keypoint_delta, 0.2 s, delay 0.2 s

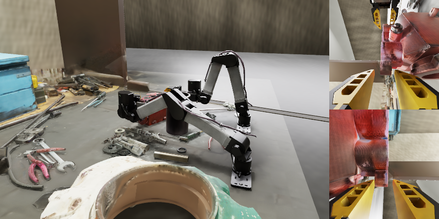R 9 424 1403, -92 3 39, -3 -100 1, 34. L -139 424 1266, 33 1 94, 2 100 -1, 39. Camera 563, 0 35 94, 100 0 0

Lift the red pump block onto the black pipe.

R490501501500496498500505499 L505501506503495499503504499
